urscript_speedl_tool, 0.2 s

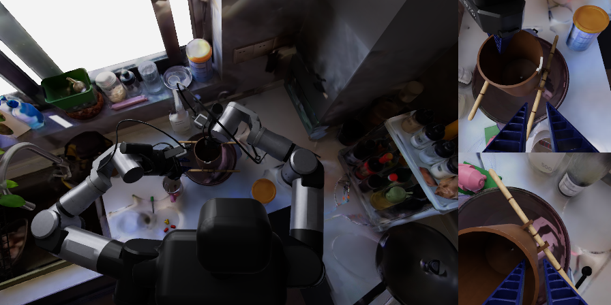R -45 1083 441, -27 95 17, 56 1 83, 25. L -136 1037 326, 63 74 23, 33 0 -94, 26. Camera 1263, 1 94 34, 100 -2 0

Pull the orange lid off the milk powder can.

speedl(in_tool([-0.007, -0.002, -0.128, 0.02, -0.02, 0.08]), a=5) # right
rq_move(191) # right
speedl(in_tool([0.000, 0.000, 0.000, 0.00, 0.00, 0.00]), a=5) # left
rq_move(191) # left
